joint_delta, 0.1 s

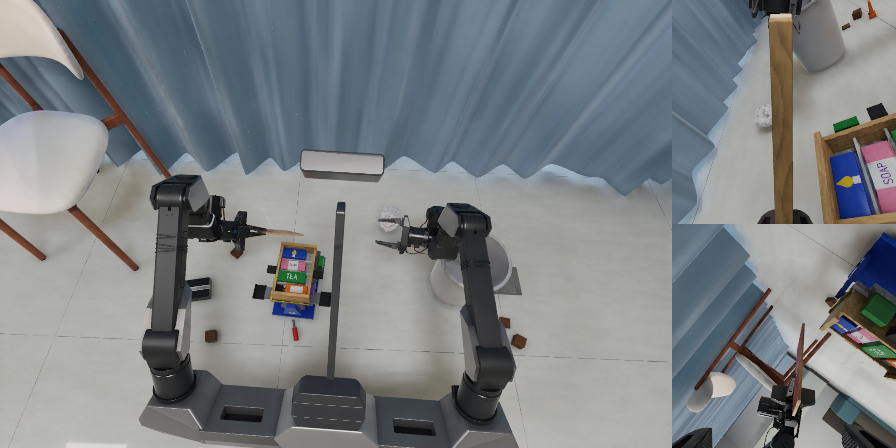R joints 3 138 -67 -70 77 106, 409 -142 307, 14 99 -10, -78 5 -62, 65. L joints 5 120 -50 -42 -53 95, 390 233 294, 32 -76 -57, -86 2 -51, 6. Camera -122 -13 1284, 49 1 -87, 6 -100 2

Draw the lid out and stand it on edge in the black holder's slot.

R458486508519511494501 L522504495520523503494
